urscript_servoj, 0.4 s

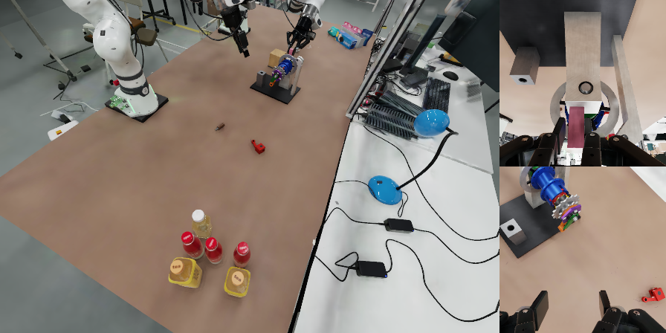R joints 39 -21 -3 -147 -16 149 0, 423 -242 295, 38 11 -92, 70 -68 21, 63. L joints -29 28 -1 -102 -67 132 -66, 562 53 212, -6 -77 -64, 100 -8 1, 25. Camera 834 -1081 767, -20 53 -83, 89 44 6
servoj([0.6844, -0.3619, -0.0576, -2.5653, -0.2828, 2.6002, 0.0038]) # right
rq_move(79) # right
servoj([-0.5106, 0.4932, -0.0207, -1.7851, -1.1762, 2.3086, -1.1604]) # left
rq_move(184) # left

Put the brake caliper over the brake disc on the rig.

rq_move(77) # right
servoj([-0.5116, 0.4814, -0.0131, -1.7971, -1.1724, 2.3104, -1.1621]) # left
